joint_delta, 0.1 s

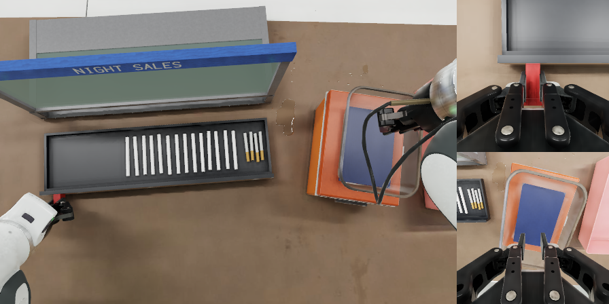R joints 3 5 9 -92 0 98 10, 578 -281 297, 0 1 -100, 6 -100 -1, 26. L joints 0 -14 -6 -162 2 169 -10, 449 401 45, 34 3 -94, 8 -100 0, 18. Camera 446 18 877, 15 -2 -99, 0 -100 2

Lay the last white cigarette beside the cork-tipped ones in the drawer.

R492480493470501511479501 L500500500500500500500482
